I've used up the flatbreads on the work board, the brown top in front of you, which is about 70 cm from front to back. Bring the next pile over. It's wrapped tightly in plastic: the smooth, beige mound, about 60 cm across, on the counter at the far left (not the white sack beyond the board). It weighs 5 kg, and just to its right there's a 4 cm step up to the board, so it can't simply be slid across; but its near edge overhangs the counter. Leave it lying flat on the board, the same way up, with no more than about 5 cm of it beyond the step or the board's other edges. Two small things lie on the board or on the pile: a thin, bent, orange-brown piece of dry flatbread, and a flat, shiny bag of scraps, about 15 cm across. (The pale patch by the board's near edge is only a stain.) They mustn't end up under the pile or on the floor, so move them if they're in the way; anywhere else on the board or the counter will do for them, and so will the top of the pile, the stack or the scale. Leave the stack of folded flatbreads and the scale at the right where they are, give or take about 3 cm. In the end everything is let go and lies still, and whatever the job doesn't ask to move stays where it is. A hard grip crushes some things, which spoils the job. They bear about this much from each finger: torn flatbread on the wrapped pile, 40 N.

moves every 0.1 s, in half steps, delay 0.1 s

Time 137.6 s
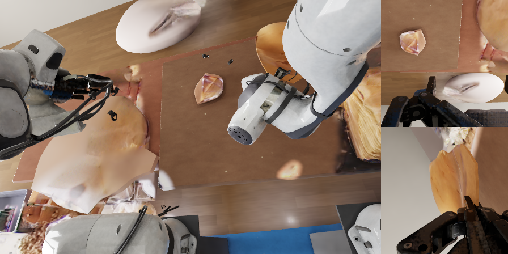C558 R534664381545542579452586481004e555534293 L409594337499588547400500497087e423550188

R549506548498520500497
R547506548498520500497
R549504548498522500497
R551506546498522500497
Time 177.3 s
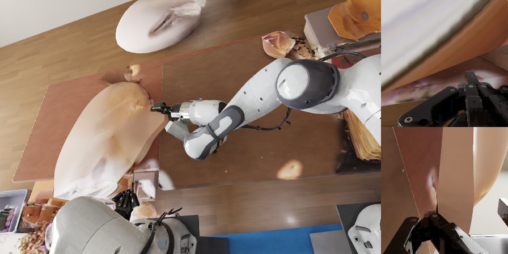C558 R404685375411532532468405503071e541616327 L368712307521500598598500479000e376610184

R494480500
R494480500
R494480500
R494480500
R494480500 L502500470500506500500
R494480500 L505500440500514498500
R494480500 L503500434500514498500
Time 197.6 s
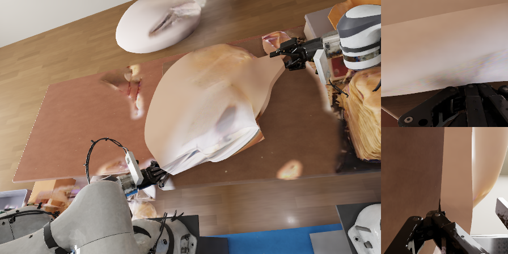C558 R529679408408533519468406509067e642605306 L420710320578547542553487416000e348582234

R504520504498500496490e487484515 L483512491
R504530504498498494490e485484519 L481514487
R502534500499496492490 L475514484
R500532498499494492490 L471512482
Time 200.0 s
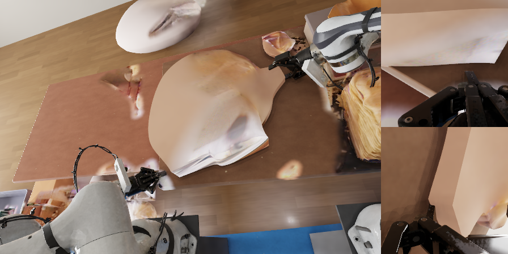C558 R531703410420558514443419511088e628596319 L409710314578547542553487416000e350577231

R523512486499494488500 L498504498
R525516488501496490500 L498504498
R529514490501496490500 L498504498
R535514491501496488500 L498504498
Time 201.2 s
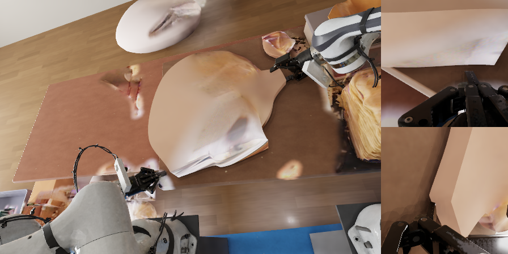C558 R533704408423563512439422511088e627593320 L409710314578547542553488416000e350577231

R504506500
R506506498
R506506498
R506508498
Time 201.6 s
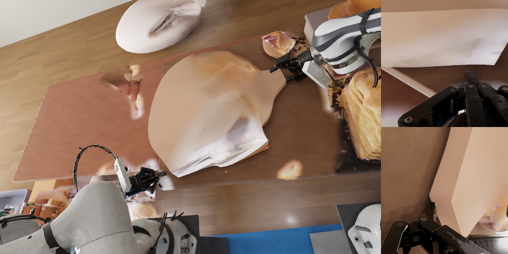C558 R533705408423562512439422511088e627594320 L409710314578547542553488416000e350577231

R508508499
R508510499
R508510499
R510512499
R518508497 L488480493500500500540
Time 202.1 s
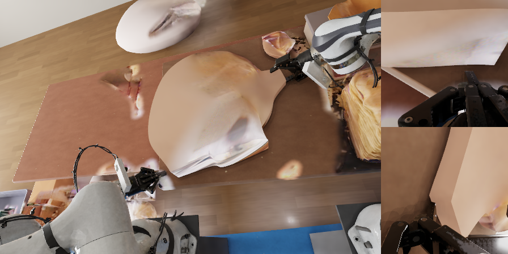C558 R533705408423562512439422511088e627594320 L409710314578547542553488416000e351576231

R524506496 L479460488500500500540
R533506494 L473442484500500498540
R538504495 L475440484500500498540
R544504495 L477446488500500498540
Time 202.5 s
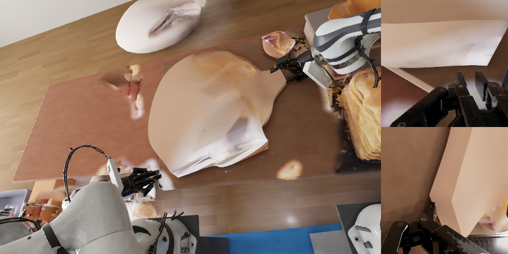C558 R533705407422562511440421512088e627594319 L404703311577548542553488416024e355568229

R548504498 L477446488500500498540
R535508489 L477446488500500498540
R527518488 L479446486500498498540
R533506490 L490466493500498498532
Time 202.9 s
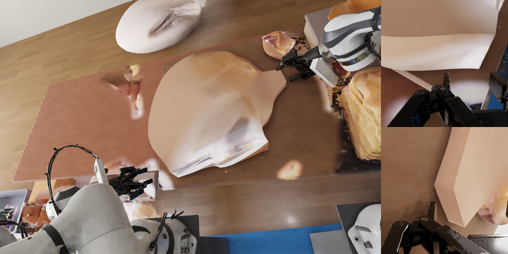C558 R539703407422562512439421513087e630591317 L398693309577547542553488416059e361558227

R541490489 L500484498500500498524
R539464487 L506498504500500498515
R533448488 L502498504500500500506
R523470490
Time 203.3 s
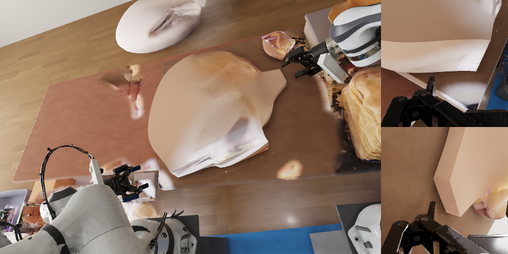C558 R544696407422562512439422513087e632587314 L397691308577547542553487416088e364555226

R523478490 L504496500
R523478492 L502496500
R525468492
R521484492e509486485
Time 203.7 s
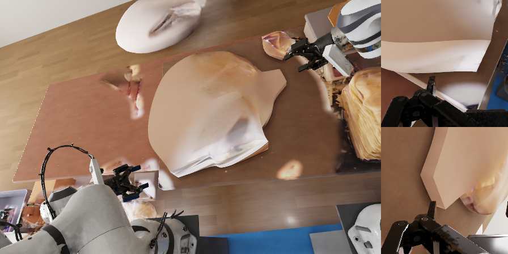C558 R546687406423562512439422513087e634581310 L398691308577547542553487416088e364555226

R517498493e509498489
R517500493
R520492496
R519492493
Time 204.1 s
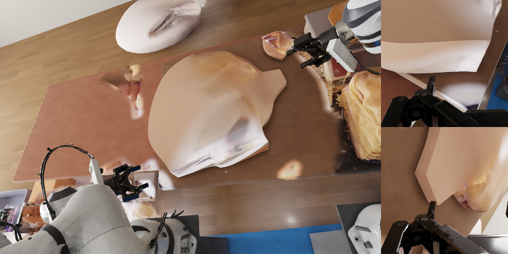C558 R547682406422562512439422513087e635578308 L398690308577547542553487416088e364555226

R517500493
R515502493
R517500493
R516498495
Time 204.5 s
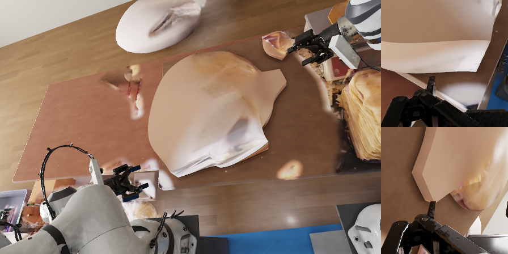C558 R548679406423562512439422513087e635576306 L398690308577547542553487416088e364555226

R516504495
R514510495
R514514495
R512514495
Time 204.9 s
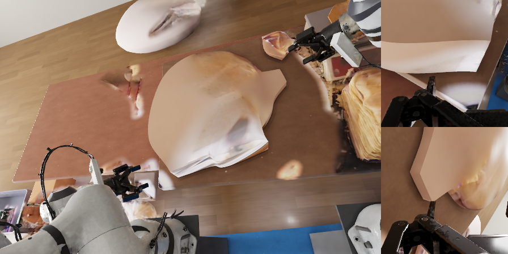C558 R548677406423562512439422513087e635574306 L398690308577547542553487416088e364555226

R512514495
R508510497
R504504498
R504502500
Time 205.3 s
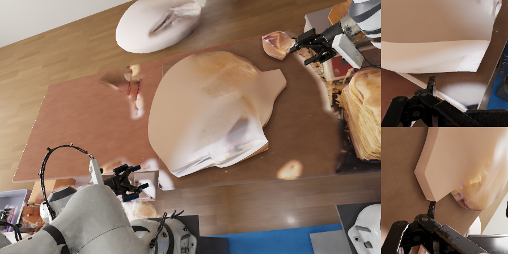C558 R550679405423563512439422512087e635574305 L398690308577547542553487416088e364555226

hold
hold
hold
hold
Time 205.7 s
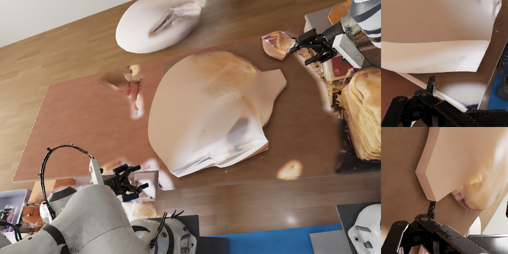C558 R550679405423563512438422511087e635574305 L398690308577547542553487416088e364555226

hold
hold
hold
hold
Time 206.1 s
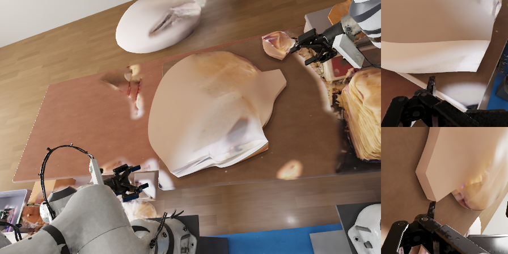C558 R550679405423563512438422511087e635574305 L398690308577547542553487416088e364555226

hold
hold
hold
hold
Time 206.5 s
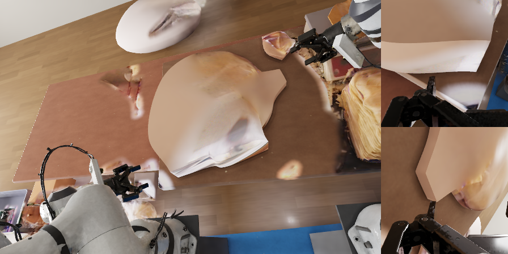C558 R550679405423563512438422511087e635574305 L398690308577547542553487416088e364555226

hold
hold
hold
hold
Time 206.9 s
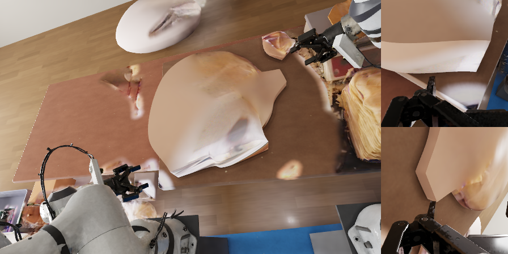C558 R550679405423563512438422511087e635574305 L398690308577547542553487416088e364555226

done
